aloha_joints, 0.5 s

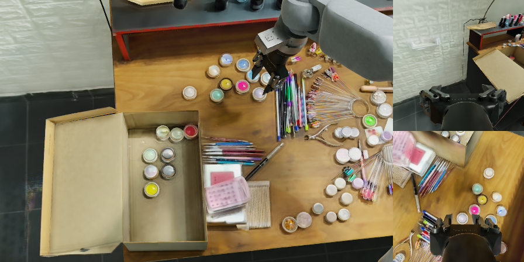R joints -147 -60 84 66 37 -1 -65, 558 -185 91, -8 23 -97, 94 33 0, 48. L joints 135 -41 -113 -91 -39 22 75, 296 595 266, 72 -37 -59, -46 -89 -1, 102. Camera 94 63 1201, 32 -6 -95, -18 -98 0
[2.357, -0.716, -1.965, -1.593, -0.676, 0.392, 1.315, 1.00, -2.568, -1.055, 1.462, 1.151, 0.647, -0.022, -1.127, 0.47]

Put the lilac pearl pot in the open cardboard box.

[2.357, -0.716, -1.965, -1.593, -0.676, 0.392, 1.315, 1.00, -2.630, -1.073, 1.453, 1.080, 0.639, 0.013, -1.104, 0.48]
